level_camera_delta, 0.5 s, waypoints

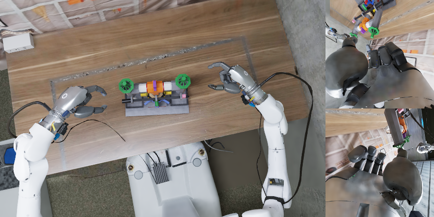R 195 1075 306, -93 36 6, 2 20 -98, 61, tips -58 -124 241, -56 -199 240, -11 -127 172, 11 -127 167, 23 -134 139. L -210 966 188, 59 81 4, -9 1 100, 31, tips -73 143 220, -72 186 221, -32 148 127, -13 151 125, 2 166 111. Camera 1384, 0 99 16, 100 0 0

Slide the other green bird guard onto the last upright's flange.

R500500499500500500502t500500500i500501500 L477500493500500500502t500500500i500500500r500500500
